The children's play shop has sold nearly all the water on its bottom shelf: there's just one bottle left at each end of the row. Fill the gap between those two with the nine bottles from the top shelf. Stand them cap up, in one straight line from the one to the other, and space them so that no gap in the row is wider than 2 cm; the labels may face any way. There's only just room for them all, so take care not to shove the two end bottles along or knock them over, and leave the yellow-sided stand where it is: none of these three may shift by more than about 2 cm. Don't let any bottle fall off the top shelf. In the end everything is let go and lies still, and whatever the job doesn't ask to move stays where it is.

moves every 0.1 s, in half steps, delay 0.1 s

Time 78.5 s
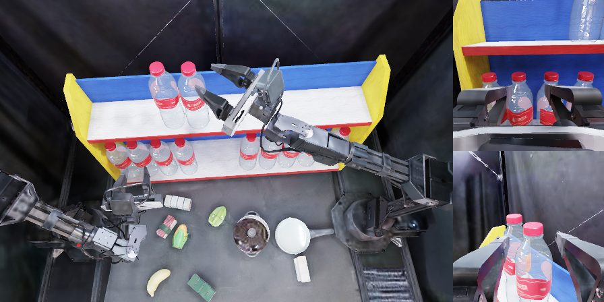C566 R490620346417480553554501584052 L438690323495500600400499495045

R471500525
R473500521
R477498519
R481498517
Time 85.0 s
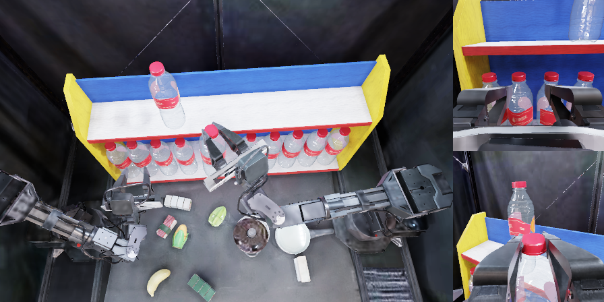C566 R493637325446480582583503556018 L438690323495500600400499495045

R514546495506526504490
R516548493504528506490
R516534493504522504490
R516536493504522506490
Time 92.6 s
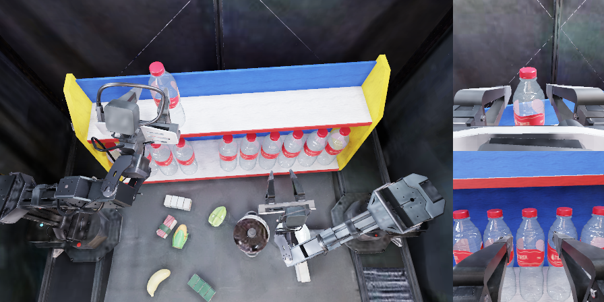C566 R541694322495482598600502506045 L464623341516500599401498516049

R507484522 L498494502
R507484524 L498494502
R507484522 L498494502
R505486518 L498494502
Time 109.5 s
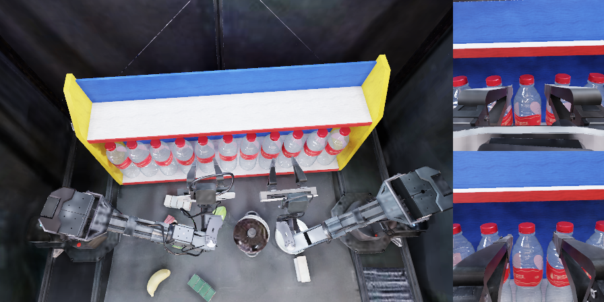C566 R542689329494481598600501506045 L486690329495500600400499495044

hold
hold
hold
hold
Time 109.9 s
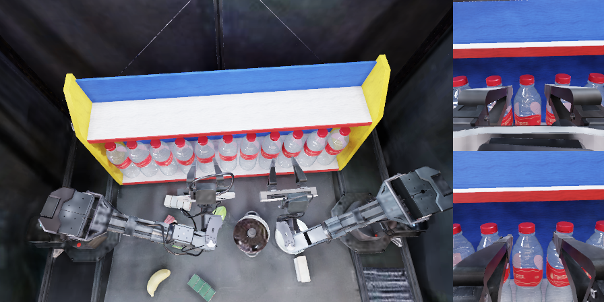C566 R542689329494481598600501506045 L486689329495500600400499495044

hold
hold
hold
hold
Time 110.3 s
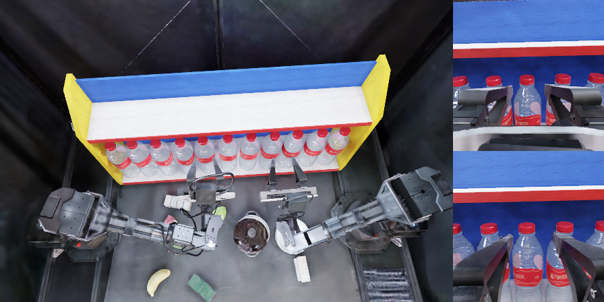C566 R542689329494481598600501506045 L486689329495500600400499495044

done
